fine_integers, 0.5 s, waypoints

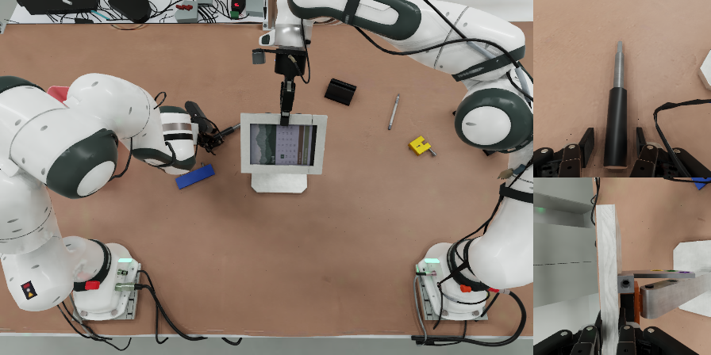R 338 -15 314, -74 8 -67, 67 -1 -74, 18. L 452 208 16, 36 -54 -76, -83 -56 0, 48. Camera -96 30 1036, 36 0 -93, 0 -100 0
33846,-1481,31376,-17463,-16577,6938,1776,45207,20841,1608,23558,-12557,8792,4845

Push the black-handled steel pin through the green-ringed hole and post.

34154,-1394,30858,-17241,-16473,6914,1,44918,20962,1858,23490,-12547,8783,4777
